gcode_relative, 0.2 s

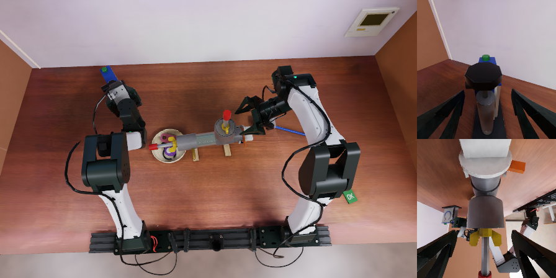R 362 -98 183, -9 76 -65, -99 -12 0, 76. L 545 353 121, 86 49 -13, 50 -87 1, 70. Camera 37 15 903, 35 0 -94, -4 -100 -1

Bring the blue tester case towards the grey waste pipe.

T1 G91 G1 X0.0 Y0.0 Z0.0 A0.0 B0.0 C0.0 S76.1
T2 G91 G1 X7.3 Y5.6 Z-2.0 A0.0 B0.0 C0.0 S70.2
